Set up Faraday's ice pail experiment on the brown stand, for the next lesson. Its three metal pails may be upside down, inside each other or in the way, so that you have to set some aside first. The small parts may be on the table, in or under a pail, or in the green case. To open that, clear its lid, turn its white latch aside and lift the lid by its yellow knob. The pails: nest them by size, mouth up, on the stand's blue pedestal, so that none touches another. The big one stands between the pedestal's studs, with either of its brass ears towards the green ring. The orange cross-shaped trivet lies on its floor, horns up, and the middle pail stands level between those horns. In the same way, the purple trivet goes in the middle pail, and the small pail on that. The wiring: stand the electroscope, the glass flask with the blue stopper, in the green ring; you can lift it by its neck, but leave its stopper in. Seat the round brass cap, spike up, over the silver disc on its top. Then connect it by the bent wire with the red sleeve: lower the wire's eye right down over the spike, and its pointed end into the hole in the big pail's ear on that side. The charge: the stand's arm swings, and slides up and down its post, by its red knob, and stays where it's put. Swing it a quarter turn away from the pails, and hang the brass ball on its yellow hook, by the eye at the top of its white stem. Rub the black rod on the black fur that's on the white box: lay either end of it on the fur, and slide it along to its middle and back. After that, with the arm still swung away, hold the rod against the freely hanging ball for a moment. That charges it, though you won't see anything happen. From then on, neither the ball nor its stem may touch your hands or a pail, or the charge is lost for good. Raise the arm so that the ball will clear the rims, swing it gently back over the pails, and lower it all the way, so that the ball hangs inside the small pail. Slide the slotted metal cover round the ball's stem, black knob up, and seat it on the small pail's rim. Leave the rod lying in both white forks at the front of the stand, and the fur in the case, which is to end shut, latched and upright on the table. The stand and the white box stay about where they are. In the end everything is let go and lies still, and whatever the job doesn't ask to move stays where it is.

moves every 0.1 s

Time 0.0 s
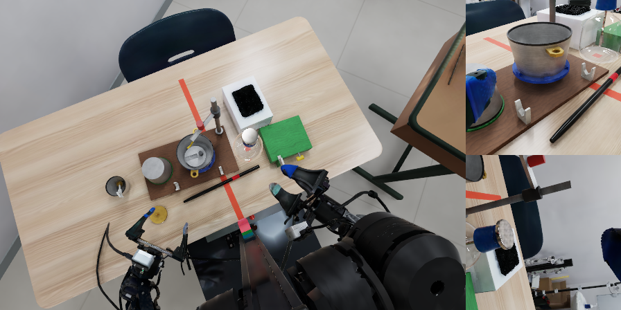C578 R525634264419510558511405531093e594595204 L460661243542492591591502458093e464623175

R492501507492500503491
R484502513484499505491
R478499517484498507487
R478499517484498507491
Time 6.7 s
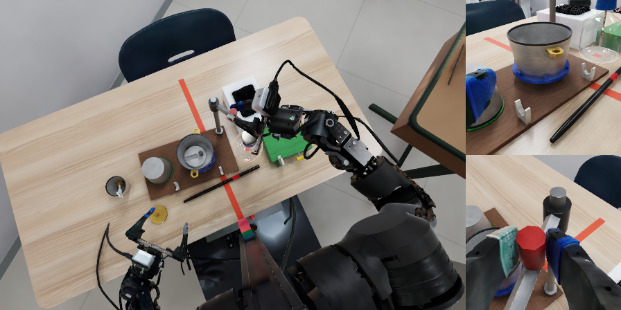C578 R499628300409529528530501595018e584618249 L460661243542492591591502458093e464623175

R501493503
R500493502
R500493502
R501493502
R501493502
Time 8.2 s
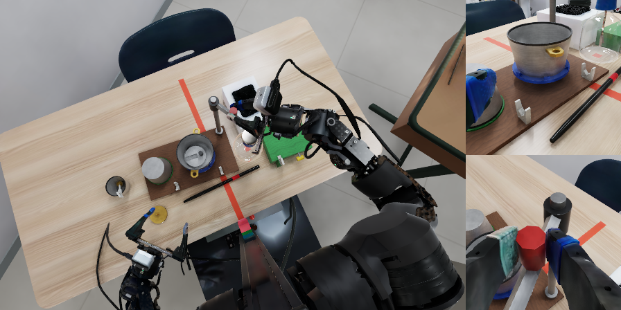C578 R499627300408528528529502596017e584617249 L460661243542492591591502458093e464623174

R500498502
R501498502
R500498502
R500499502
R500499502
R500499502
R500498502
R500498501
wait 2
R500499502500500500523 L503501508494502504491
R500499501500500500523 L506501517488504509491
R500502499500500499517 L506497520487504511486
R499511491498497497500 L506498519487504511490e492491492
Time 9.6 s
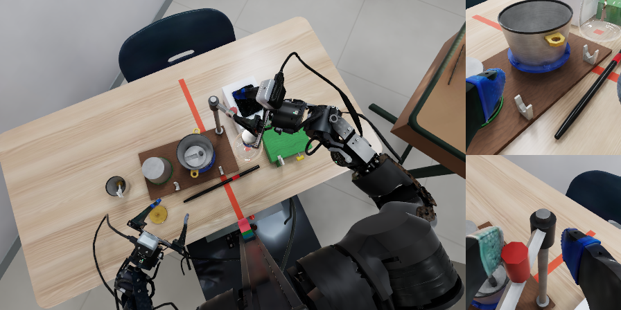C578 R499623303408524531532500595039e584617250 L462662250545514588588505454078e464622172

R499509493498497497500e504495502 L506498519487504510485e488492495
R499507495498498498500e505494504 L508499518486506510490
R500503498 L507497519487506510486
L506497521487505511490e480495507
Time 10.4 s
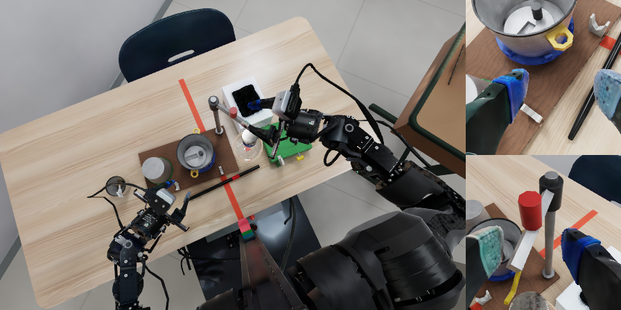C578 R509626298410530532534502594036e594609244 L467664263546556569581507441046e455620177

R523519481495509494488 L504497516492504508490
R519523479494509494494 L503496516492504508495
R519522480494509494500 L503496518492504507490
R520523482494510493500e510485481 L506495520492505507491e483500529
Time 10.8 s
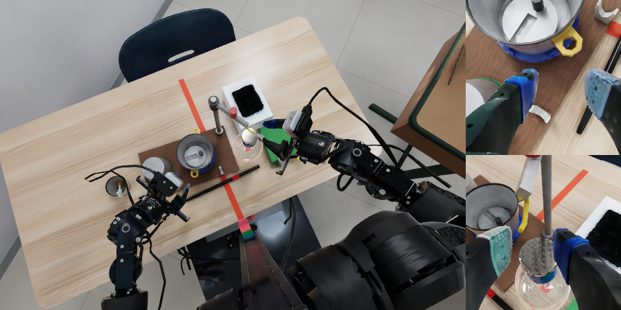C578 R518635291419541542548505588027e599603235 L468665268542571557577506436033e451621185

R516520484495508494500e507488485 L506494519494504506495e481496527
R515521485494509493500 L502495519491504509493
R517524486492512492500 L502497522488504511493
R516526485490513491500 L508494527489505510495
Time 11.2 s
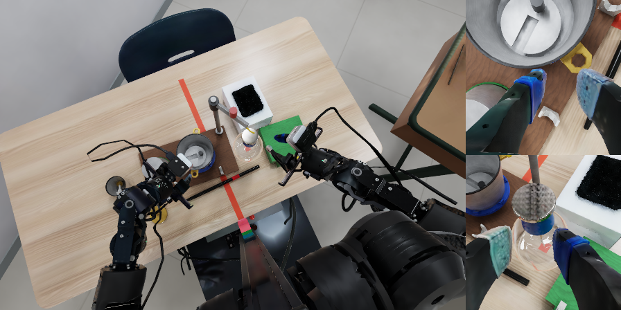C578 R526644286432554550562506578027e600601229 L469666273534585541572504431024e447621198

R515526487491513490500 L509493529489505509500e493494552
R512525488491512490500 L509493529489505509500e493488554
R511525490490512491500 L504493528488506512500
R509523493490512491500 L506499527490505510500
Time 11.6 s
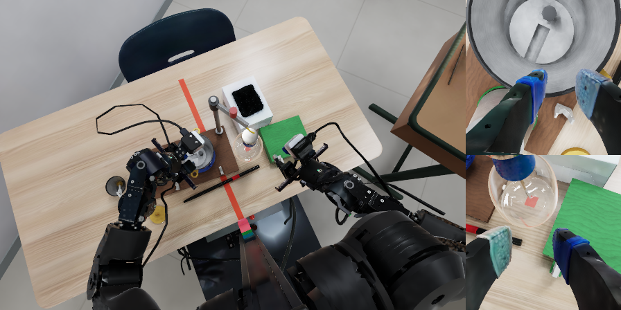C578 R532655281452570553577505564027e598604225 L471666282523595522568500426023e447619216

R509522494491512491500 L511505526491504507500
R508522495491512491500 L508504515495503504500e503487528
R508523495490512490500 L506499508e493486513
R504513498495507495500 L498497503
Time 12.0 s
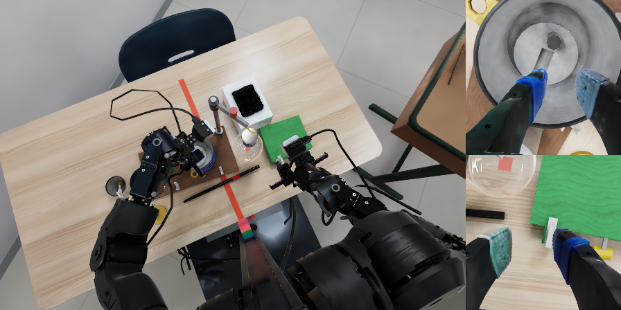C578 R535663280470582550587501550027e594610225 L474668286519597514565498424023e449615227

R503511498496506496500 L494498501
R506515497494508493500e486515494 L498499500
R504515496494507494500e484517492 Le492490504
R502508498497504497500 Le491489504
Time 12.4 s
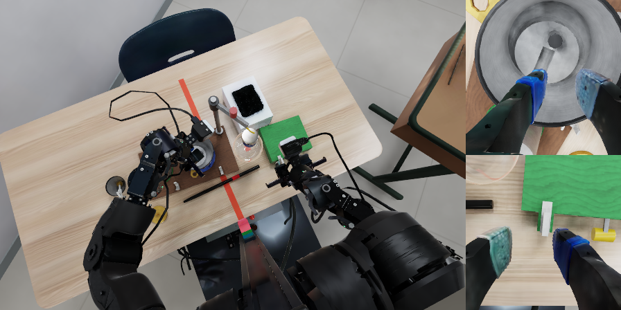C578 R537668278481587546591498541027e589615223 L474668286519597514565498424023e447614227

R503507499498503497500 L495499501
R503507499497504497500 L498499501
R502508498496504497500e487510493
R502507499497504497500e485511490
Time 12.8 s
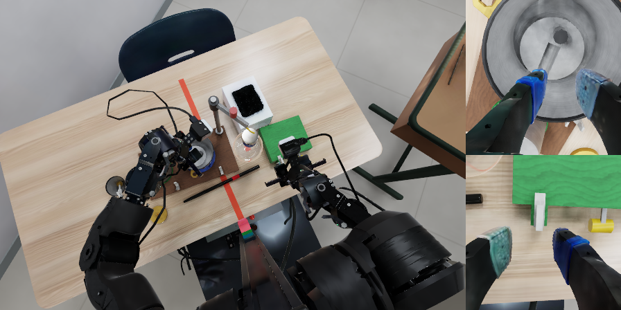C578 R538670278487589544593495537027e587617222 L473668287519597515565499424023e446613227

R503508499497504497500 Le495491504
R503507500498503497500 Le495491504
R501505500498502498500 L498499501
R499503499e492504495
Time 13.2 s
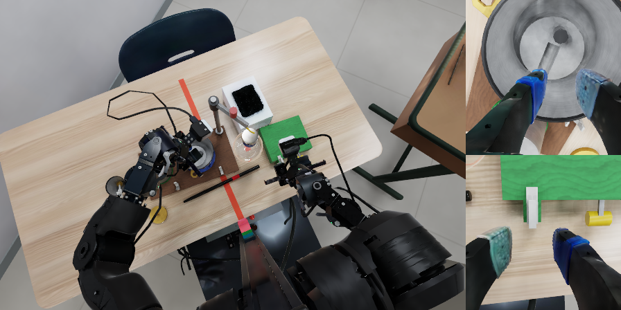C578 R540673278492591541594493533027e584620221 L473668287518597515565499424023e445611228

Re494503494
hold
hold
hold
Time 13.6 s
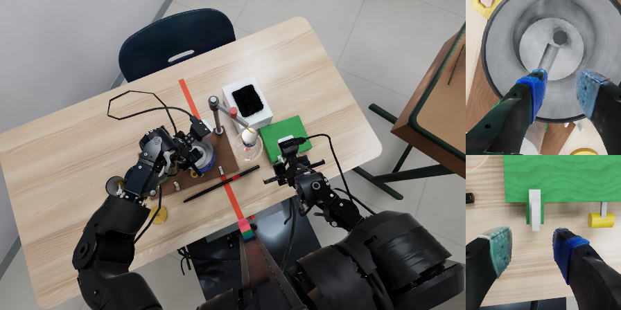C578 R539673278492591541594493532027e582621220 L473668287519597515565499424023e445610228

hold
hold
hold
R500507503
R500513505
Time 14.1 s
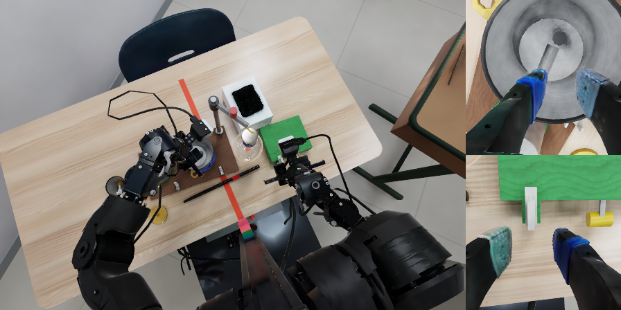C578 R540675278493591541594492532027e582621220 L473668287519597515565499424023e445610228

R499513506
R497510504
R497506503e492504497
R497505503e492504497
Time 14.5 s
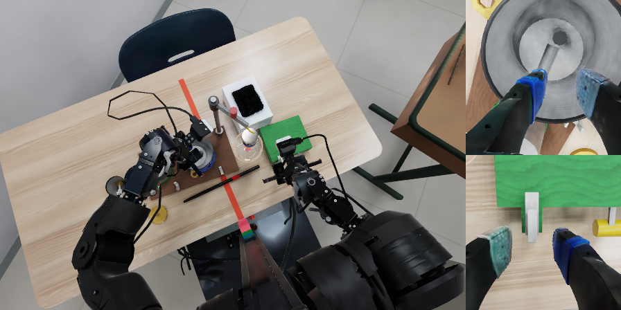C578 R539679279493591540594493533027e580622220 L473668287519597515565499424023e445610228

R498505505
R499506506
R498506505
R498504503
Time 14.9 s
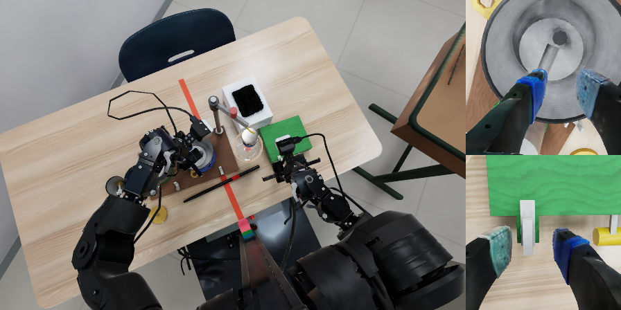C578 R540681281494591540594492533027e578623221 L473668287519597515565499424023e445610228

R498501502
R498499501
R497499501501499501479
R497499501501499501479
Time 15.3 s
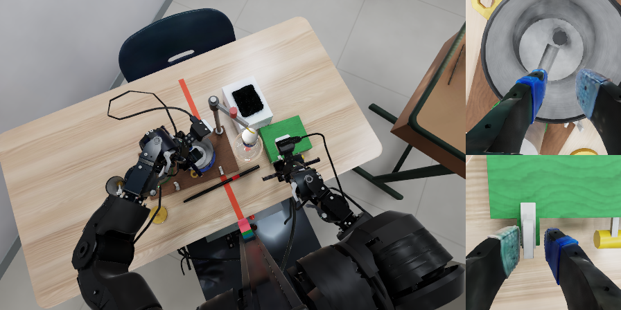C578 R539682281493591541594492533016e578623221 L473668287519597515565499424023e445610228

R499499501500500500490
hold
R500499502
hold
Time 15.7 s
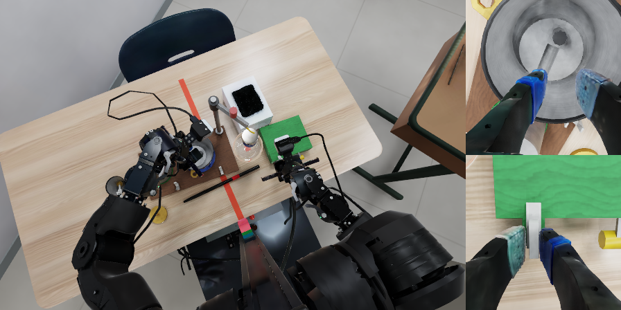C578 R539682281492591540594493533009e578623221 L473668287519597515565499424023e445610228

R500500502501492500500
R500500501501484500500
R500500500501480500500
R500500500500480500500
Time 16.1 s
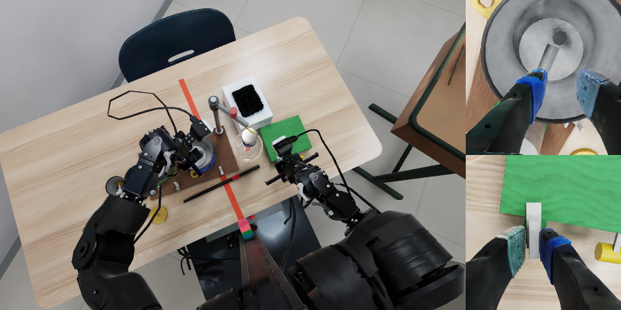C578 R538682281485591538587494550009e582622223 L473668287519597515565499424023e445610228

R500500500500480500500
R500500500500481500500
R500499500501481500500
R500499500501481500500
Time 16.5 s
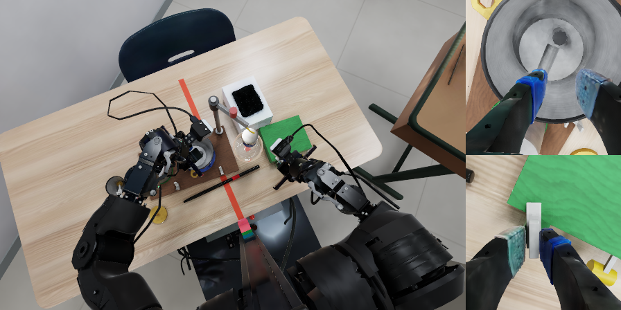C578 R538682281474591532567493574009e588618228 L473668287519597515565499424023e445610228

R500500500500481500500
R500500500500480500500
R500500501500481500500
R500500501500481500500
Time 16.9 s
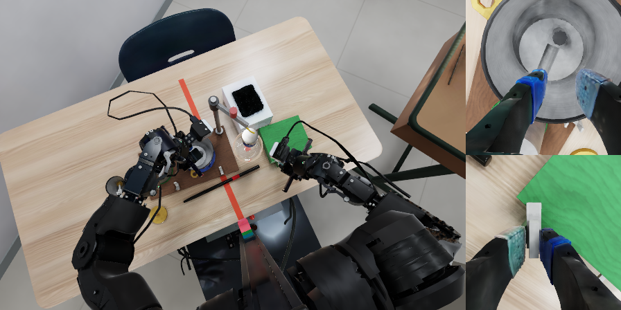C578 R538682280466591523543493590009e591614234 L473668287519597515565499424023e445610228

R499499500500481500500
R499499500500481500500
R500500500500481500500
R500500500500481500500
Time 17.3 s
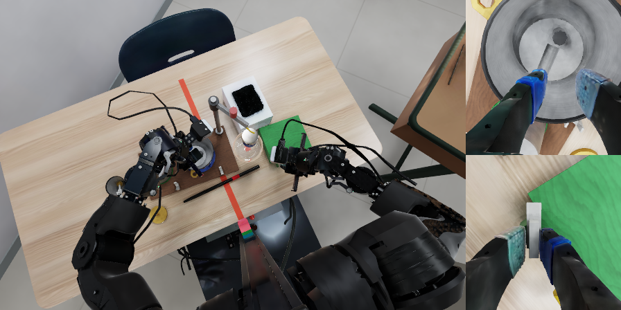C578 R538682280461591513517493598009e593612240 L473668287519597515565499424023e445610228

R499500500500480500500
R499500500500480501500e503489523
R499500499500481501500e503488524
R500500499500481500500
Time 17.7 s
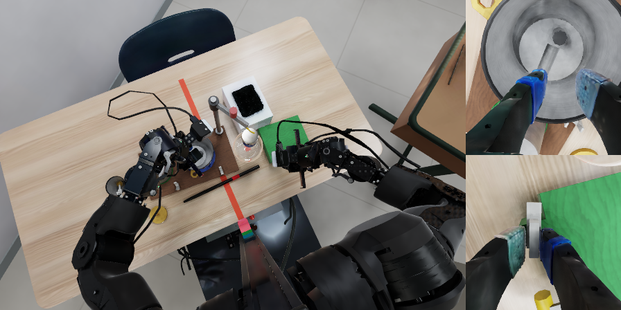C578 R538682280458591502488493599009e593608247 L473668287519597515565499424023e445610228

R500500499499486500500
R500500499499490500500
R500499499499495500500e500494510
Re501494508
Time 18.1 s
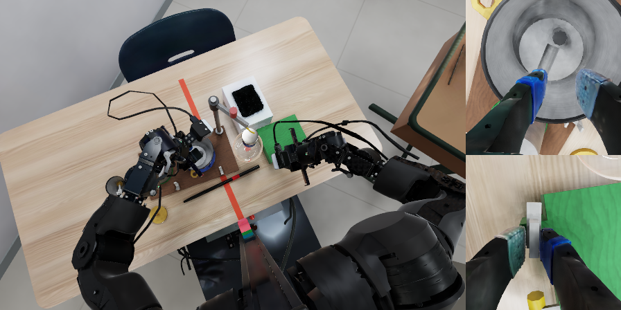C578 R538682280459591496476493597009e593607251 L473668287519597515565499424023e445610228

hold
hold
hold
R499500500500500501515 L504514504
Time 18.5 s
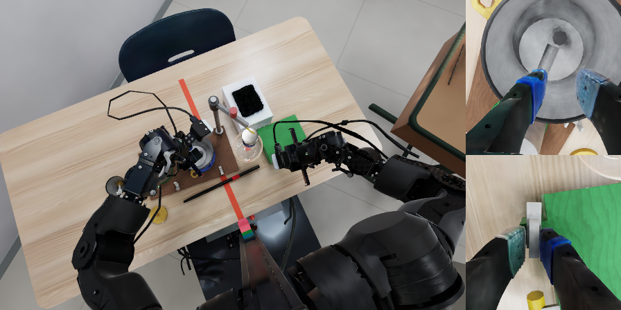C578 R538682280458591496475493597011e593607252 L473668287519597515566499424023e445610229

R500500500500500500515 L509528508
R500500499500500500509 L510523505
Re501492509 L512521501
Re501491511 L508524502
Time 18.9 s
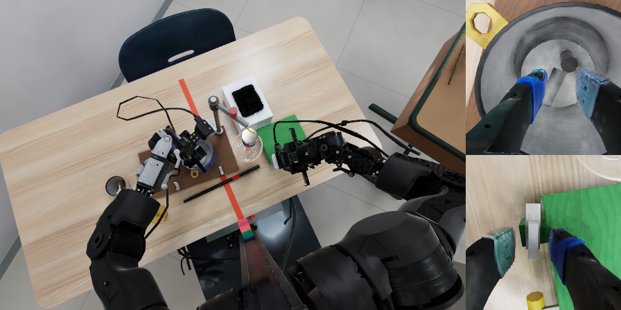C578 R538682280458591496475493597023e593605253 L475677290519597516566500425023e450612231

L506522500
L506516498
R507489500500505501500 L504512496
R515478500499511502500e515467504 L498510492497501503500
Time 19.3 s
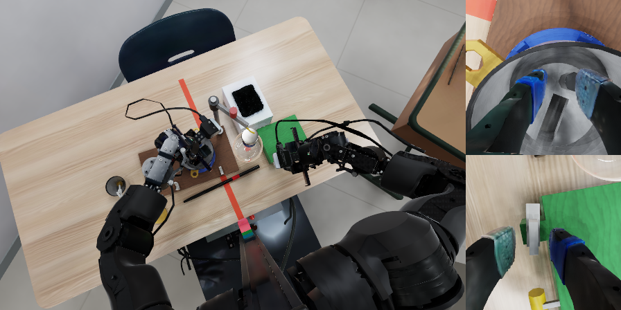C578 R539678281456590498481493598023e595602254 L478679292522596518565499424023e453613233

R516485500500515501505e514470503 L495509491497501503477
R512497497500517501505 L495509491497501503477
R509503493499519502506 L493509491496500504490
R511503495499519501500 L492509492496500504500
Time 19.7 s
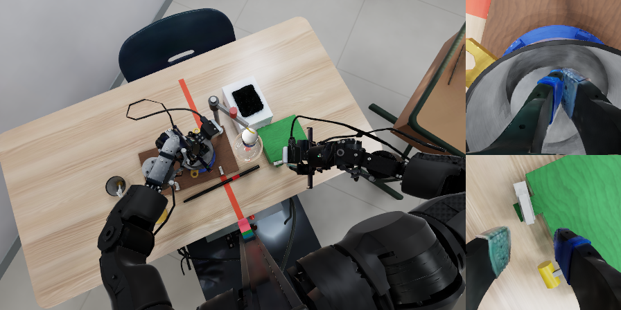C578 R543676281454588511506491599030e599594253 L478681291521596516565499424000e453614233

R510502496499519501505 L495506494498500503500
R510501497499520501500 L498501498
R511501498499519502500 L499486498
R510501498499518502500 L499470499
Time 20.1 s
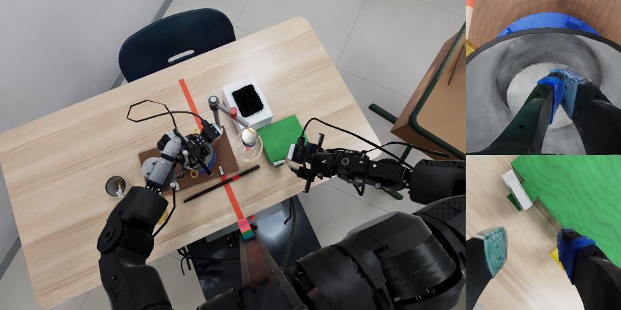C578 R546676280455587521530493595033e600592252 L478681289519597513564498423000e452614232

R508502498500512500500 L498474503
R506501497500509500506 L502470506503499497500
R507501498499511501506 L507463505502499497500
R508501498499511500500 L508460508504500497500
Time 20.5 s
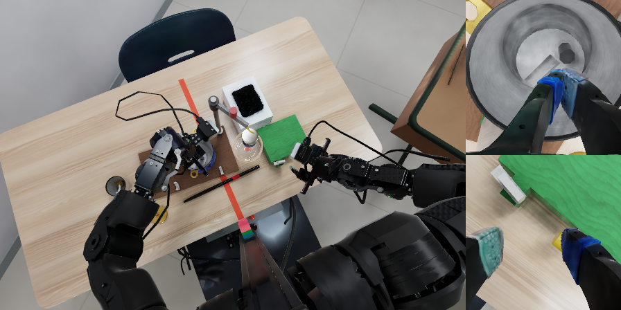C578 R548676280458586529547494588039e601591251 L476670287516598511566498424000e448612231

R507501499500509500500 L508467508504501496500
R508501499500513501500 L507480506503501496500
R511502498500518501500 L506489507503500497500
R511502497499519501506 L507492506503500497500
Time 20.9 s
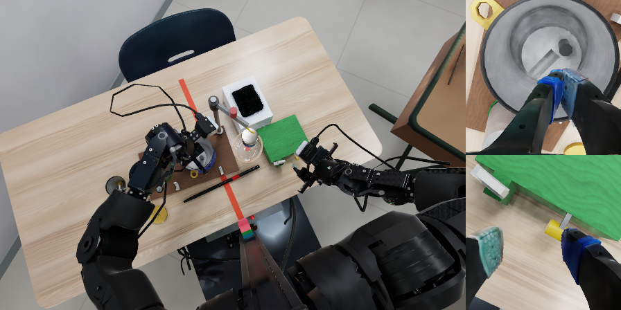C578 R550676280462584538564494576040e601591250 L476665287516598512565499424000e446610231

R510502496499520502506 L508492506503500497500
R510502497499520502500 L507493506503501497500
R511502495499519501500 L507493506502501497500e498494503
R511501497500519501500 L506494504502501497500e498494503
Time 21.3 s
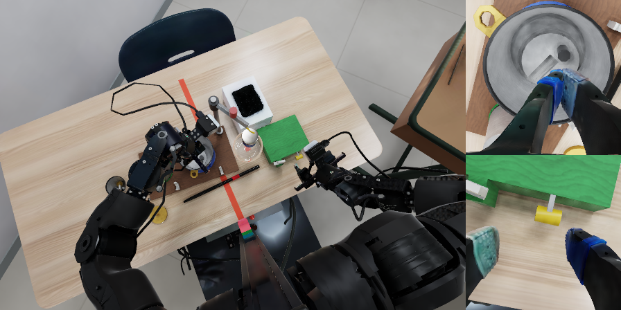C578 R554676280471583548583497555045e601592247 L477663288518597514565498424000e446609231

R510502496499519502500e501507487 L502497503
R507503496499512501500e501505489
R505505498499507500500
R505507500498507499500
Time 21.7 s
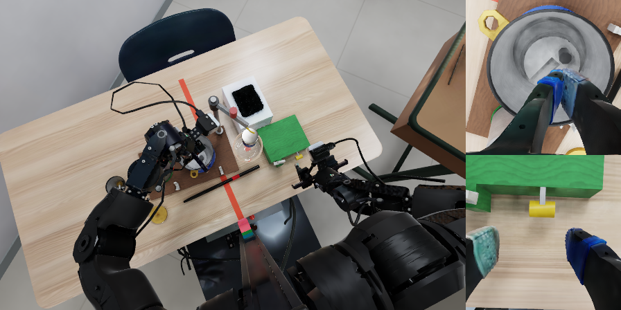C578 R555676279476582552591501541045e602595243 L477663289519597515565499424000e446609231

R506508501499508499500
R505508503500508499500
R504506501499505499500e498508492
R503503500e499503495
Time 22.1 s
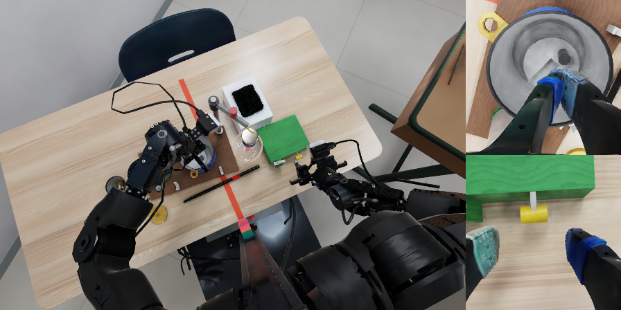C578 R555678282480581555594501533045e601598241 L478663289519597515565499424000e446609231

R504503497
R503504496
R503504496
R503504496
